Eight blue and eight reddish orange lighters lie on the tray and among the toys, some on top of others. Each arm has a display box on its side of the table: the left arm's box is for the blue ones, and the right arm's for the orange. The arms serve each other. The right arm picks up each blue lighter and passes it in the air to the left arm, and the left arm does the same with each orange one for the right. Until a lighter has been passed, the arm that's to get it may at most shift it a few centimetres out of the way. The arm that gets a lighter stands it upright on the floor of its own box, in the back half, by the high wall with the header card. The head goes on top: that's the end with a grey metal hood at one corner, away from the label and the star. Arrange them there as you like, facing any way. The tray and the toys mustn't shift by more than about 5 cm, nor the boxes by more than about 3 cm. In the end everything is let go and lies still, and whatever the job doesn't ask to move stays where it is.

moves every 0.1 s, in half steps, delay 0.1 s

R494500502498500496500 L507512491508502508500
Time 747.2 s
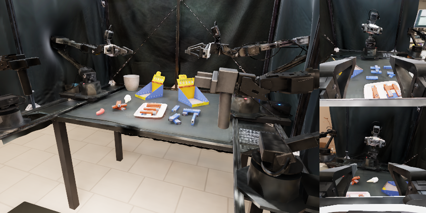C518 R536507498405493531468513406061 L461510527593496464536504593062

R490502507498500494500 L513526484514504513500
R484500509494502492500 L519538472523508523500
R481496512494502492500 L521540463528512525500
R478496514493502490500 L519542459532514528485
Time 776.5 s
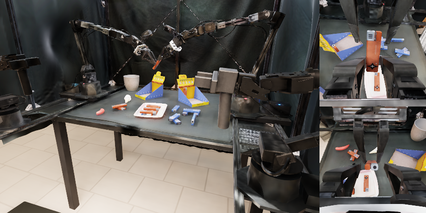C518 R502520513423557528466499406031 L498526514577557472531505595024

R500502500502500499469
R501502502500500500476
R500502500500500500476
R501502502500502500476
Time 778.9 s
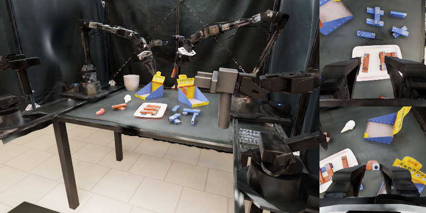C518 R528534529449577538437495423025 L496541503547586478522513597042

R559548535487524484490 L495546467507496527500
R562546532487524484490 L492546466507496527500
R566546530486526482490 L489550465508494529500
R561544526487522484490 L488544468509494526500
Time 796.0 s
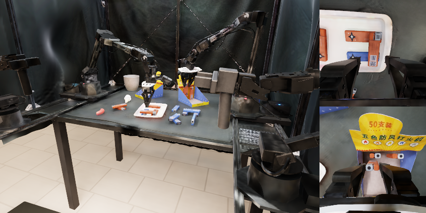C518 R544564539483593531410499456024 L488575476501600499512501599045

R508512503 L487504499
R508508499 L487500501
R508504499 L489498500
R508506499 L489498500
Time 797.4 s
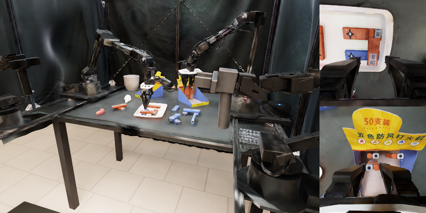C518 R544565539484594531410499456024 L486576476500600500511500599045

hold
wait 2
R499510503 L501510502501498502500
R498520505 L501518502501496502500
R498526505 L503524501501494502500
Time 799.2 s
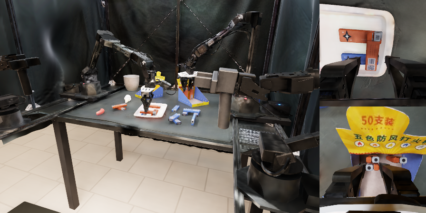C518 R544570541484594531411499455024 L486581476500600500509500600045

L500512504
L499506503
hold
hold
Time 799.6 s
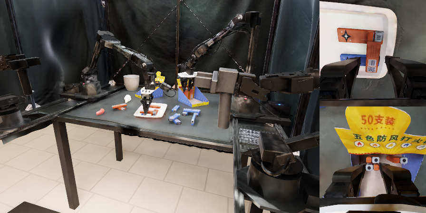C518 R544571541484594531410499456024 L486582476499600500509500600045

hold
hold
R500500500500502500514 L502500499500500500460
R500500500500502500511 L500500500500498500460
R500500500500500500509 L502500499500498500469
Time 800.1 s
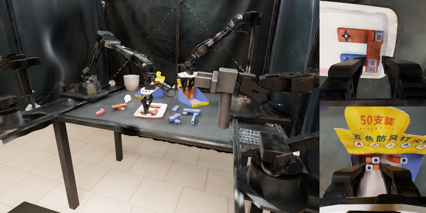C518 R544571541484594531410499456034 L486583476499600500509500600024

L500498500500500500477
L502498499500500500477
L502498499500500500477
R501482497 L502478499
R504464494 L502458499
R508440483502500499512 L512432502495502493490
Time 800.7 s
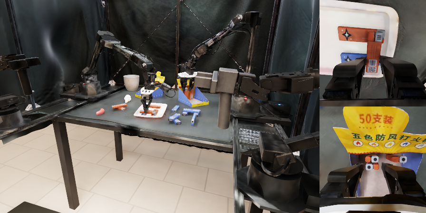C518 R545569541485594530410500457034 L485582477497600502509499600024

R509424476503500501512 L518408507490502487490
R503416457504494505507 L534396522483504475490
R497412447505488507500 L540402537480506469490
R465424454510478513500 L540416548480506465490
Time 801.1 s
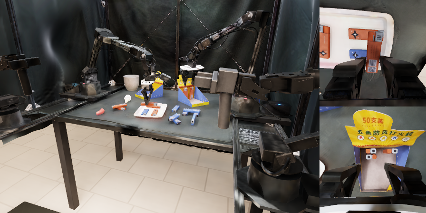C518 R547558536484594531410499456045 L488571479505600496511503599024

R440444467512470517500 L536424552481506462490
R446464482510476513500 L522444536488504472490
R443466485511476515500 L518446536488506472490
R434460483514472518500 L516444541489508470490
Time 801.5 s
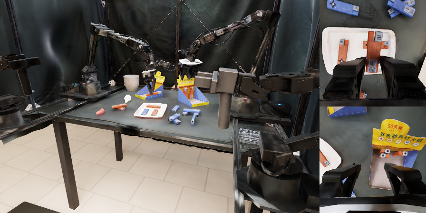C518 R539550531473590533417496444045 L493561486522597487514510598024

R443464483511476515500 L515448535491504474490
R439458481513474516500 L514444542490504472490
R430450478515470520500 L510442548490506467490
R418442468519466524500 L509432557489506459490
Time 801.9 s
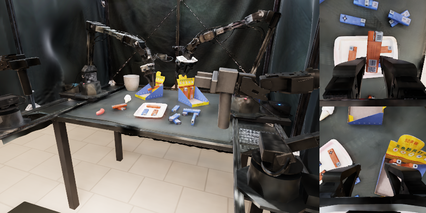C518 R530544529460585534427494432045 L495553493536591480520513597024

R417436464519466524500 L506432563490504456490
R419432459520466526500 L498436562494504457490
R423430457520466526500 L494438561495506459490
R432432458517470525500 L491446554497504462490
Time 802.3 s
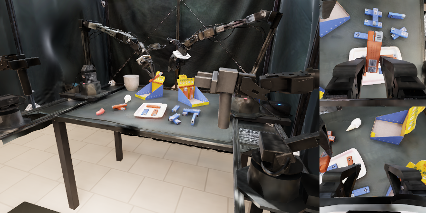C518 R515534522441573533446495416045 L496541505559577474526512596024

R445442463515476520500 L489458546497502468490
R456450469512482517500 L489470535500502474490
R463456475509486516500 L492478527500502480490
R471462478508488514500 L494484522500502485490
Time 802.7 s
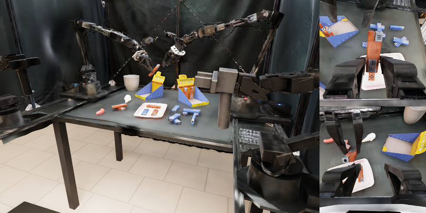C518 R508527517431565531457496410045 L494535512570566473529509595024

R476466480507490510500 L495488518502502488490
R479470483507490510500 L496490515500500489490
R479472483506492508500 L497492512500500491490
R482474484504494509500 L497494512501500493490
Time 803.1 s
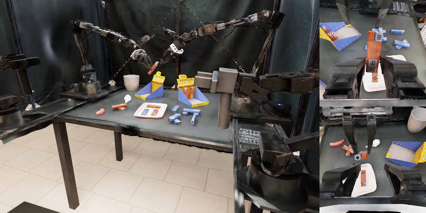C518 R505524515427561529461498408045 L493533515574561473530507595024

R484474483505492507500 L498492512501500493490
R485474485506492508500 L498494512500502491490
R486478487503494507500 L498498510501500493490
R489480490501496506500 L501498506
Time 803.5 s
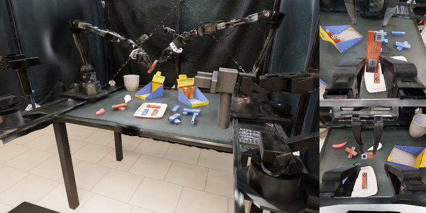C518 R503522514424559528464499407045 L492531516577558473530505595024

R492486492
R492488492
R493488494
R493488494
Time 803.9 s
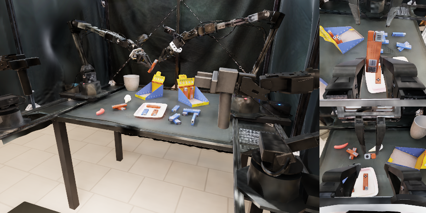C518 R503521513424558528465499406045 L492531517577558473530504595024

R496492495
R497494497
R499494498
R499496498
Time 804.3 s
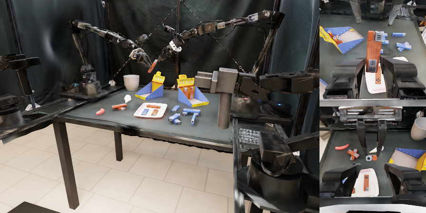C518 R502520513423558528465498406045 L492531517577557473530504595024

hold
hold
hold
hold
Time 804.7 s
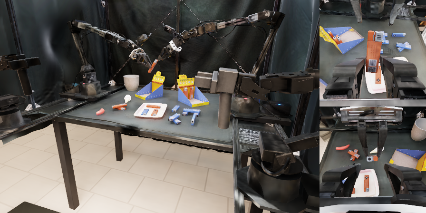C518 R502520513423557527466499406045 L492531517577557473530504595024

L526482489499500503490
L553462477
L548462479
L526476489
L510484493
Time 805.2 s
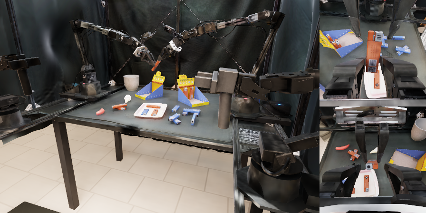C518 R502520513423557528466499406045 L498528514576559473529506595024

L507486495
L505488496
L503490497
L503494497
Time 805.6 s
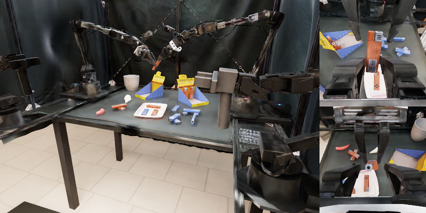C518 R502520513423557528466499406045 L498527514576558473529506595024

hold
hold
hold
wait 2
R500500500500500500460
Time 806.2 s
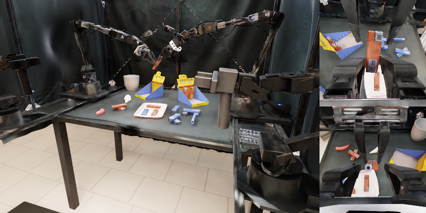C518 R502520513423557528466499406045 L499527514577558473530505595024

R500502500500500500460
R500500500500500500468
R501502502502500499476
R501500502502500499476
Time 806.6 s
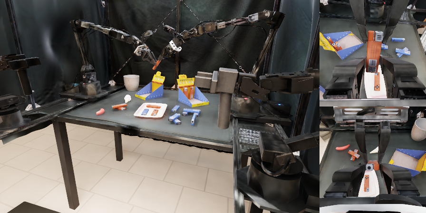C518 R502520512423557527466499406024 L499527514577558473530505595024

R501502502500500500476
L500500500498500501523
L500500500498500501523
L500500500500500500519
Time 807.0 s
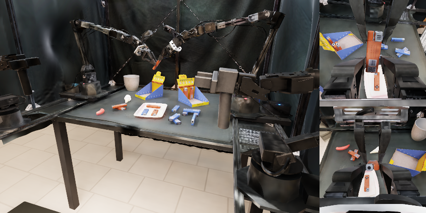C518 R502520512423557527466498406024 L499527514576558472530506595042

hold
hold
hold
hold
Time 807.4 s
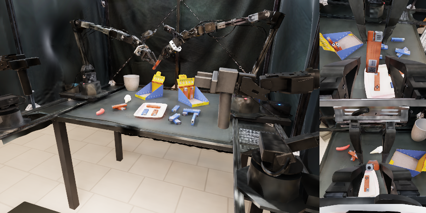C518 R502520512422557527466499406024 L499527514577558473530505595045

R511494495 L476488506501502502500
R523486492 L455472511
R539488494498504496490 L442496501512512508500
R550494500497506493490 L440534487522522516500
R552516519493512488490 L442564473528528520500
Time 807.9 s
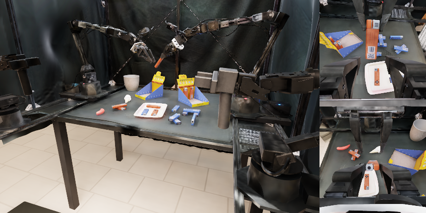C518 R506517511423557528465499406024 L493524515574561472534502594045

R552536534491518484490 L447574468531530521500
R546548541488520483490 L450576469531532521500
R546550541488520483490 L449580474532532523500
R545552539487522484490 L447578477530532524500
